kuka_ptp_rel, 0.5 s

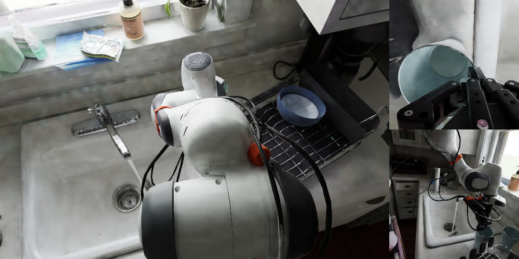R joints -25 6 -5 -130 -5 138 -6, 455 -277 108, -2 -7 -100, 32 94 -8, 4. Camera 53 27 993, 41 -27 -87, -55 -83 0

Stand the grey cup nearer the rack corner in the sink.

PTP_REL {A1 0.17, A2 -4.56, A3 0.03, A4 2.30, A5 0.04, A6 -6.88, A7 -0.30}
GRIP(0.0)
